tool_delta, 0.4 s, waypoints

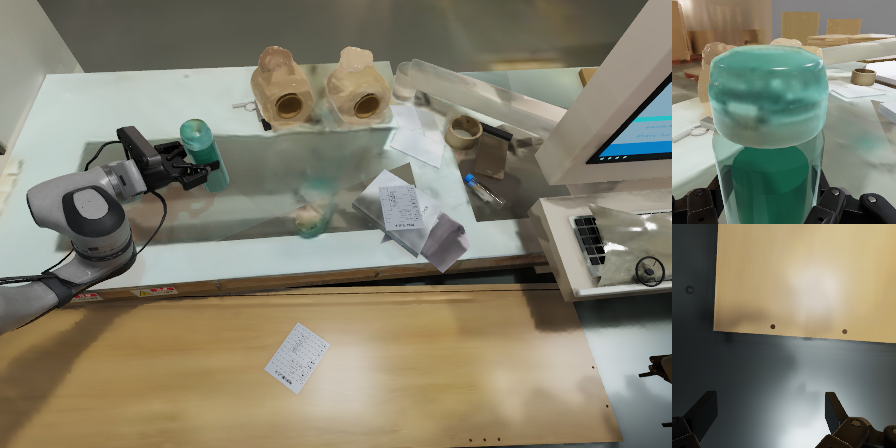R 676 814 68, -10 99 -1, -9 0 100, 88. L -288 675 580, 71 30 63, 67 -1 -74, 68. Camera 893, 2 86 51, 100 -3 0

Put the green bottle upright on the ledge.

R500500500500500500501 L498496502498499501460
